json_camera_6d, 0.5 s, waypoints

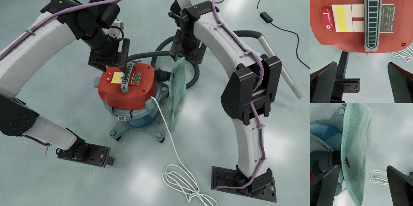R 126 -176 681, 15 8 99, 93 31 -17, 73. L -147 -124 601, 15 14 98, 98 13 -17, 77. Camera 1000, -9 -43 -90
{"right": {"position": [0.126, -0.176, 0.681], "rotation": [0.322, -0.946, 0.026, 0.935, 0.313, -0.168], "gripper": 0.073}, "left": {"position": [-0.147, -0.124, 0.601], "rotation": [0.155, -0.981, 0.116, 0.976, 0.134, -0.170], "gripper": 0.077}}

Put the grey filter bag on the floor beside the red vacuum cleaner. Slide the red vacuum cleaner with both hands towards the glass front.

{"right": {"position": [0.098, -0.185, 0.713], "rotation": [0.380, -0.925, 0.023, 0.905, 0.367, -0.214], "gripper": 0.069}, "left": {"position": [-0.125, -0.119, 0.614], "rotation": [0.115, -0.985, 0.131, 0.985, 0.096, -0.143], "gripper": 0.076}}
